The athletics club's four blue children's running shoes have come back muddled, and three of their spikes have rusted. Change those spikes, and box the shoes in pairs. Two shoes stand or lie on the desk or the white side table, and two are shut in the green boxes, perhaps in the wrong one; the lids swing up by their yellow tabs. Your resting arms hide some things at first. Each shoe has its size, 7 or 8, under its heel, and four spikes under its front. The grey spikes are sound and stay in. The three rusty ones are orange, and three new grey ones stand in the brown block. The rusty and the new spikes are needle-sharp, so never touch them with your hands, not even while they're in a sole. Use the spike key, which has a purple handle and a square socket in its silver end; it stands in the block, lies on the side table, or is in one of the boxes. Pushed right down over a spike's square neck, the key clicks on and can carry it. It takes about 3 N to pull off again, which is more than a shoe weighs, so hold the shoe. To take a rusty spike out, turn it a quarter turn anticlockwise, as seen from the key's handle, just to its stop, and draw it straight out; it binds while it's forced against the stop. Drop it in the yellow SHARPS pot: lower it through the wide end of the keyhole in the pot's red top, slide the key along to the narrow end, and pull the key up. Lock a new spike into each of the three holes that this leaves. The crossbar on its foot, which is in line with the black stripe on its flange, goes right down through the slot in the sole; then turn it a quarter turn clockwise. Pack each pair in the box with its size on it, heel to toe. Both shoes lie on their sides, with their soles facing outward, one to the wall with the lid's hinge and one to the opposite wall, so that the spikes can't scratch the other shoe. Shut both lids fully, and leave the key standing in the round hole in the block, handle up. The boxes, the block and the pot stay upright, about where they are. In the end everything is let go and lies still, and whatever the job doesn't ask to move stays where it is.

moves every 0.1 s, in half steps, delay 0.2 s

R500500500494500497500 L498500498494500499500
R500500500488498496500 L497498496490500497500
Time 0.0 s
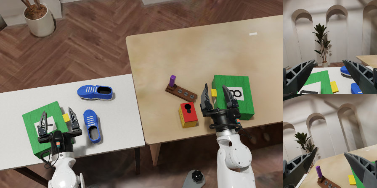C561 R570711376484483597594528520079e574716233 L423718356477496597597509523080e459714214

R500498500477496491500 L493492493481500493500
R502498500468494486500 L491492489471500492500
R500490498468494486500 L491484489473500494500
R502490498468494486500 L491484489473498494500
R500490500468494486500 L491484489471498492500
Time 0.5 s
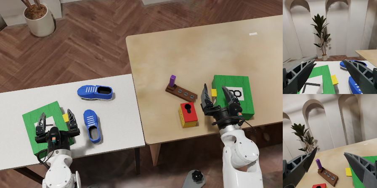C561 R570713376480509598595525517079e578716234 L422719354477518596597507522080e457714214

R502486502468494486500 L489478490473500492500
R500486502468494486500 L489478492473500492500
R504484503470496486500 L489478494473498494500
R501486504470494486500 L489478494474498495500
R499486504470494486500e641440575 L489478494473500492500
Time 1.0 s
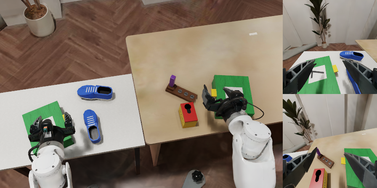C561 R570714375479543587597519515079e589713244 L420719350479547586598506521080e448712219

R504492503468492482500 L487480494473500494500e302400514
R504504499460492481500e659378594 L486494484460500495500e291368523
R510504497457492476500e631366606 L483498476452500494500e311354541
R516502498453494476500e598362612 L478498471446500495500e335350555
R520498501455494474500e566366608 L472494468444498495500e364352565
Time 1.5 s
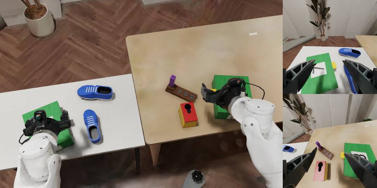C561 R568713375478567571597515516079e611698262 L420715350484562577598500520080e425701227

R522494503459494476500e541372600 L466488467444498495500e392358568
R521488509464496479500 L464482471448496495500e416366568
R515488510468496482500 L463478477454496496500e439382563
R507488511483496490500e502420547 L467476492476496501500e465418538
R513488510483498488500 L474474501486498502500
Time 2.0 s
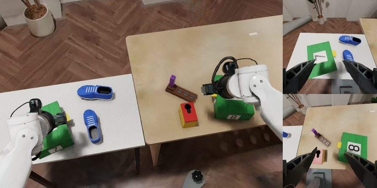C561 R569714374487591539598506519079e623670284 L418716343492589546598499520080e405678238

R508496501472498486500 L491490491474500495500
R509490507481498489500 L488486500484498496500
R511486510485498490500e477390533 L481480506490498501500
R509492505481498489500 L492490497484500496500
R511492508489498490500 L488488500492498499500
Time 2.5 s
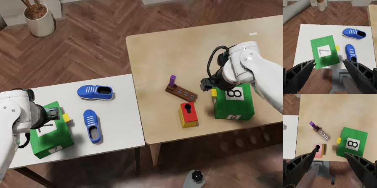C561 R569714374492597522598503520079e620649294 L416714341494595531598500520080e400663246

R517488510499500492500e487462506 L485482506
R508494503 L497494504
hold
hold
hold
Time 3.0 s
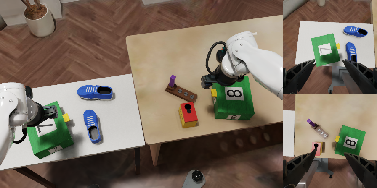C561 R571713375496598517598500521079e616636298 L414713341494596527598500521080e399656248

R500506502503496496464 L502506502499502504472
R504514503507494491464 L503512504501504508472
R506526503513488481478 L511526510502506516484
R509536505517482476495 L517538510501508520500
R508542503520480474500 L523546509501510522500e507502525
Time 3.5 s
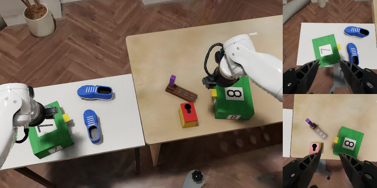C561 R572715376503597523596491525045e616637298 L414714343487595529598507520053e399657250

R508542501520482474500e498498502 L519544511501508522500e506498527
R510542499518482474500e493494505 L519536513501508524500
R512540502518480472500 L518536517503508525500
R508540503518480474500 L522542513501510522500
R508544499518480474500 L519546509499510522500e514508534
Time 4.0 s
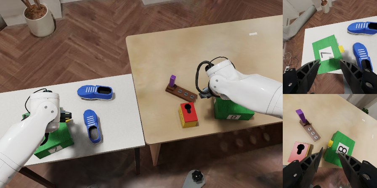C561 R575724378521588543585462537044e615639299 L417724347469589533595528514053e402660257

R508544501518480472500 L521544511501510522500e515504536
R508546499518480472500 L516538514503508525500
R508546499518480474500 L516538514501508522500
R508544497515482476500e480520517 L517542510499508520500
R504530497508490485500e484510514 L511528506500504514500
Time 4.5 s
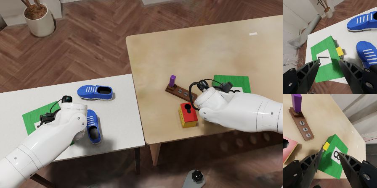C561 R578734381531571563565435541044e613644302 L421734350453580537588548508053e406664265

R504524499508490487500 L512524504500504512500e513494526
R507518505512490485500 L507522507500504512500e512488528
R508526499508492485500 L507518509500506512500
R504518501508492489500 L505512509503504510500
R502512500505496493500 L504510503499502506500
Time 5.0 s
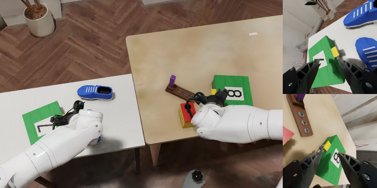C561 R579740381534560573551423540044e610648305 L423740352445574540581558505053e410666271

R504512501505496493500 L504512501499502506500
R504512503505494493500 L504512503501502508500e510492519
R506516501505494491500 L508518501499502508500e513492522
R504512503507496493500 L505510507501504506500
R502510500 L501502504
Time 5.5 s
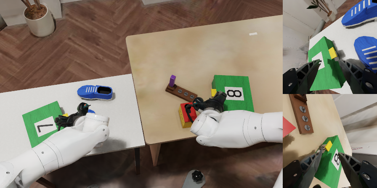C561 R580742381534553577543418538044e607651306 L424744353441570541578563504053e412666274

R502504500
hold
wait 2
R508510515 L494508503498500500505
R514520530 L485516508498500502505
R520510535499502506500 L468526516
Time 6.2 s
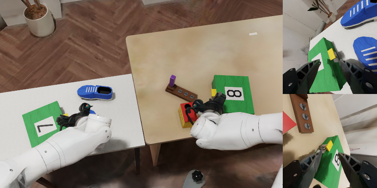C561 R580744383534552579541417537044e607652307 L424744354441569542577563504054e413666275

R518496535498504512500 L461538523
R519454523499512522500 L468486514506494489500
R517424508500516532500 L486430502513488478500
R520410505501518536500 L482390502520486472500
R528414502499518536500 L472384496520488472500
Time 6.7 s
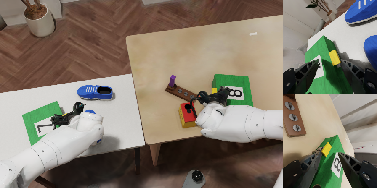C561 R584739388530558575556425536044e611649303 L418744356445572542582557508057e410664271

R536418499499518536500e568484426 L455390486520488470500
R546420500501518536500e565494420 L444394478520486472500
R557428497501518536500 L431410471518486474500
R563432496499518536500 L429424470517488476500
R565442497499518534500 L432442469515488480500
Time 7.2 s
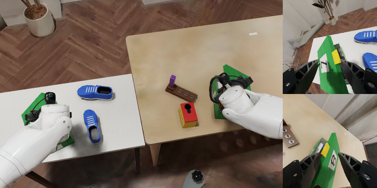C561 R594721387521568570582448526044e626643286 L408720352461578549592531524057e400653252

R567450497500516532500 L439456472513490481500
R569462495500516530500 L439468472512492483500
R573468496500518528500 L437474469512490485500
R571476495498516528500 L434480467510490485500
R573480496500516530500 L434484469510490483500
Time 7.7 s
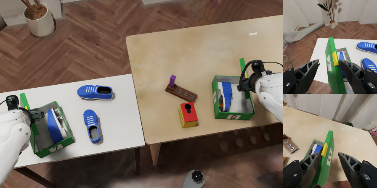C561 R609710386509574567596475515044e634645271 L394710344471578555594511534057e397648232

R575486494500516530500 L432490469510490483500
R575494494498516528500 L435496469510490485500
R549496496500510516500 L457500478505492491500
R541500497500508514500 L464506481503494492500
R537504497500508516500 L468508484505496491500
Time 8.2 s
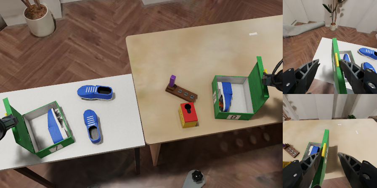C561 R625708385500576565600497503044e636647263 L380708337478577560591495540057e399645220

R545506496498510516500 L460510479505494491500
R531504496498506512500 L472508484503496492500
R527506495499506510500 L479506489
R521508495499504510500 L485504492503498496500
R519510494499504508500 L487506492e503488496
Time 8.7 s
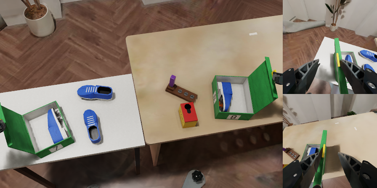C561 R632709384494576565600510499044e636648262 L374710334482576562590487542057e399644216

R517508496499504506500 L485506492500496498500e500488498
R515506496499504506500 L489506492500498498500
R517506496499504506500 L489504492503498496500
R514506498499504508500 L487502494
R508504497 L493504495
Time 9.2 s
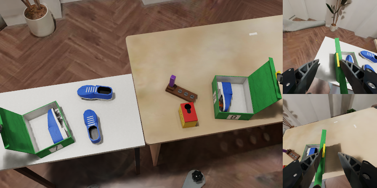C561 R636710384491576565599515496044e636648262 L371711333484575564589483543057e400643216

hold
hold
hold
hold
R497486490500498498523 L510476485498500502509
R497472479501498496523 L520452470498500502509
